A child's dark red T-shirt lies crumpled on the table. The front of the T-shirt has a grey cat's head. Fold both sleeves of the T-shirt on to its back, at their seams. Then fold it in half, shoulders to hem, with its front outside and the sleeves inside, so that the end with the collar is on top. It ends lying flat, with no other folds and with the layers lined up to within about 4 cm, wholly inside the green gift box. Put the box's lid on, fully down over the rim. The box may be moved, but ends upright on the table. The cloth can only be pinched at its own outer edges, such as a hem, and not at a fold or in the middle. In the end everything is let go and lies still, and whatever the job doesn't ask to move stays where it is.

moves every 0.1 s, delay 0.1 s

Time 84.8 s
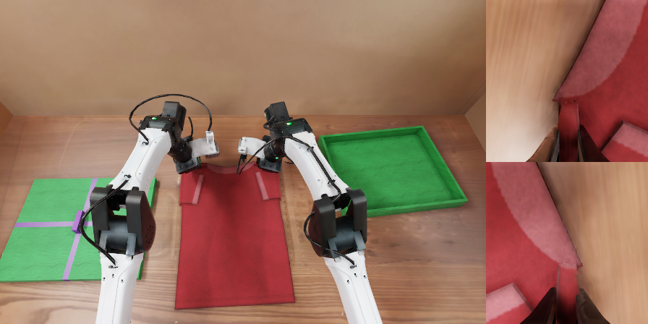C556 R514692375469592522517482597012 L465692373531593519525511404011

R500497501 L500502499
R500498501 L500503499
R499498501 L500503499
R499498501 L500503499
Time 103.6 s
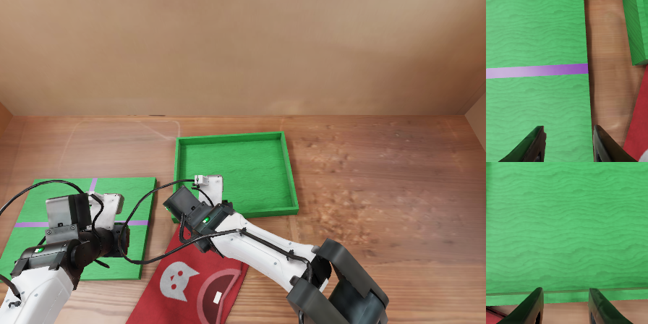C556 R484677331500579562600499502029 L432667312502586551600500496032

R568489488492497503500 L546522511496491500500
R568490488492497503500 L545520512497491501500
R562492489493496503500 L542515515499492501500
R557493489493496502500 L539507519502492501500
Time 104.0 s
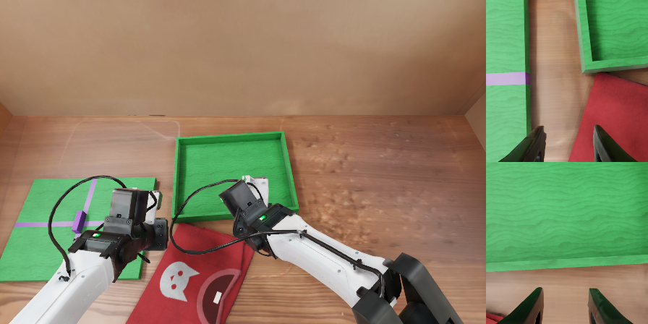C556 R510676326501585553600499500029 L450674316502588547600499497032

R540494491495495502500 L528502517503492501500
R528494492496495502500 L520500513503493501500
R511495493498495502500 L509498508503494502500
R503496495499496502500 L503497506503496502500
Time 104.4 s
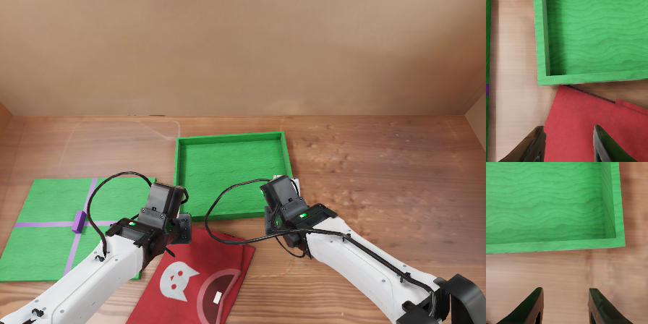C556 R526675324499588548600500502029 L461676320501588547600498502032

R499495496500497502500 L500497505502497502500
R499495497 L500498504502498502500
R500494498 L501498504
R500494498 L501499503
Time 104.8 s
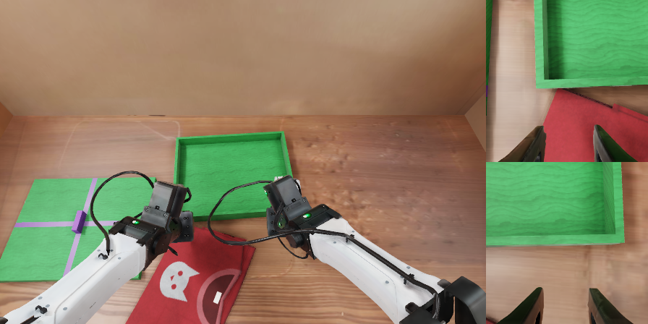C556 R525676323498588547600501504029 L460676321500588548600499503032

R500495499 L501499502
R500497499 L500498502
hold
hold
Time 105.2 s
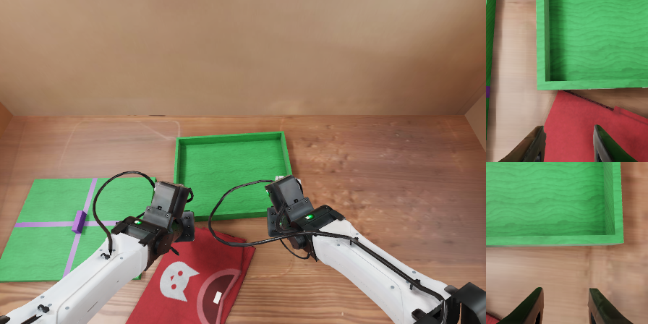C556 R525674323496588548600502504029 L460676321498587549600500504032

hold
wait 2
R492498500500495499500 L493499499
R483497499500490498500 L485498499
R460492499501477497500 L465495497
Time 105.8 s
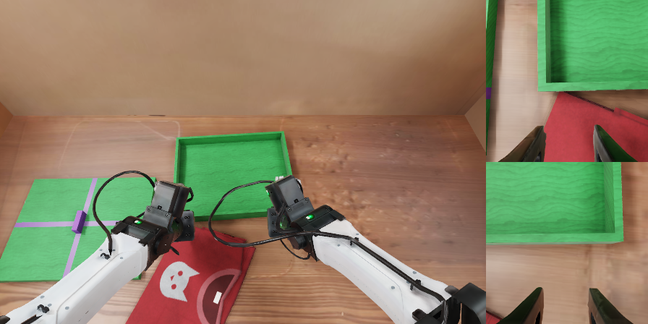C556 R525674323496588547600501506029 L460676321497587549600501505032

R439487500502466496500 L447491494
R419486502503456495500 L436489490500503500500
R413492500502451493500 L435491485499506500500
R411502497504448493500 L444498482497508500500
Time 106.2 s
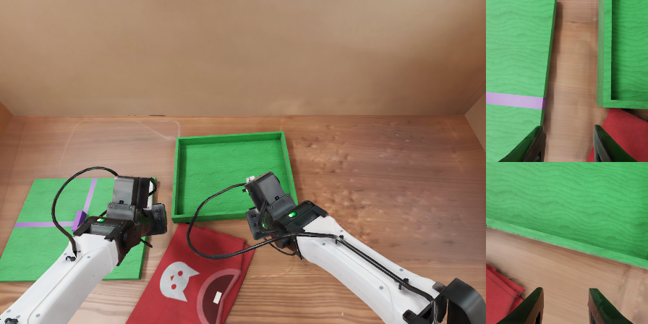C556 R509670323484587546593497537029 L441671323493586551599501512032

R409508496506446494500 L454500483497510500500
R413513495507447494500 L465499485498510499500
R416514495507449495500 L468497488500509499500
R433512496506459497500 L478495493501508499500
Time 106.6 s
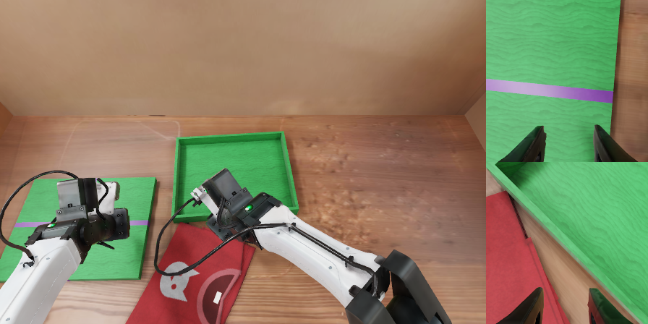C556 R481672322467587535557489581029 L421672319493588547599502510032

R448510496505468498500 L486493496502508499500
R467507496503480499500 L495494498502507498500
R478506496502488500500 L500496498501505498500
R485506496500493500500 L502497498501504498500
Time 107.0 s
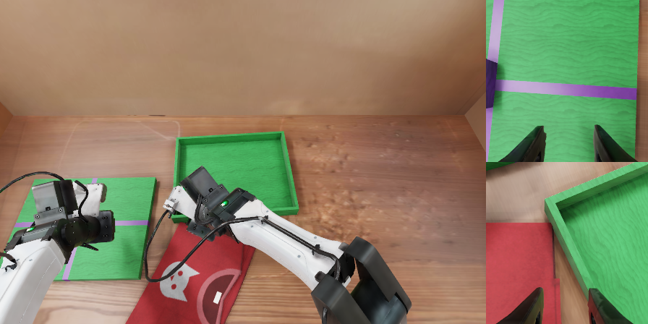C556 R472673323460587531536484592029 L417671319495587549600503507032

R486506497499495500500 L502498498501503498500
R486506497499496500500 L502498498501503498500
R487506498499497500500 L502498498500503498500
R490507497 L502498498
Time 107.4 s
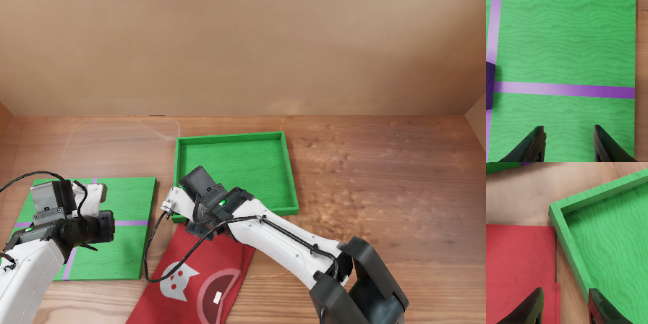C556 R471673323460587530534484593029 L417671318496587549600502505032

R494504498 L501497499
R497501500 L500497500
L500498500
L500498500
